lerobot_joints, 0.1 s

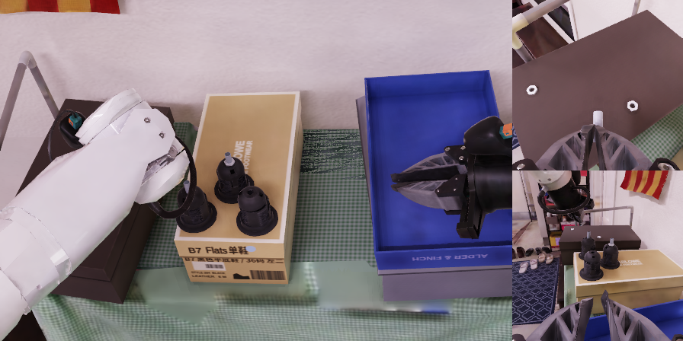R joints 7 -51 -15 -69 82 3 51, 552 -2 213, 17 93 -34, 98 -18 -1, 15. L joints -23 -45 27 -77 -158 5 79, 576 386 170, 37 49 -79, 78 -62 -2, 7. Camera -2 3 957, 61 18 -78, 11 -98 -14
{"right_j1.pos": 6.5, "right_j2.pos": -50.9, "right_j3.pos": -15.0, "right_j4.pos": -69.0, "right_j5.pos": 82.4, "right_j6.pos": 3.2, "right_j7.pos": 50.6, "right_grip.pos": 17, "left_j1.pos": -23.0, "left_j2.pos": -44.8, "left_j3.pos": 26.7, "left_j4.pos": -76.9, "left_j5.pos": -158.3, "left_j6.pos": 5.2, "left_j7.pos": 78.9, "left_grip.pos": 8}

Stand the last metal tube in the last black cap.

{"right_j1.pos": 6.5, "right_j2.pos": -50.9, "right_j3.pos": -15.0, "right_j4.pos": -69.0, "right_j5.pos": 82.4, "right_j6.pos": 3.2, "right_j7.pos": 50.6, "right_grip.pos": 17, "left_j1.pos": -24.9, "left_j2.pos": -44.1, "left_j3.pos": 27.8, "left_j4.pos": -80.5, "left_j5.pos": -155.6, "left_j6.pos": 11.4, "left_j7.pos": 78.0, "left_grip.pos": 0}
